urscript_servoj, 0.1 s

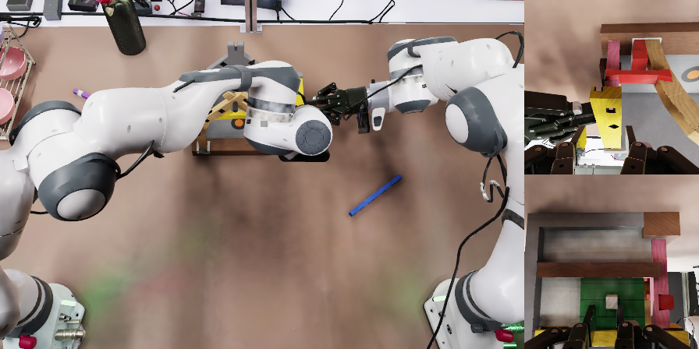R joints 26 36 -13 -115 101 104 29, 543 -155 124, 1 97 -24, -100 0 -2, 25. L joints -53 41 -14 -83 63 130 81, 480 -123 187, 67 -3 -74, 2 100 -2, 45. Camera -188 0 1147, 45 -2 -89, -1 -100 1
servoj([0.4521, 0.6306, -0.2301, -2.0093, 1.7551, 1.8128, 0.5135]) # right
rq_move(183) # right
servoj([-0.9167, 0.7102, -0.2356, -1.4420, 1.0952, 2.2666, 1.4101]) # left
rq_move(124) # left

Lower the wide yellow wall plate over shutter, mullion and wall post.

servoj([0.4457, 0.7156, -0.2320, -1.8994, 1.7498, 1.8168, 0.5590]) # right
rq_move(184) # right
rq_move(122) # left
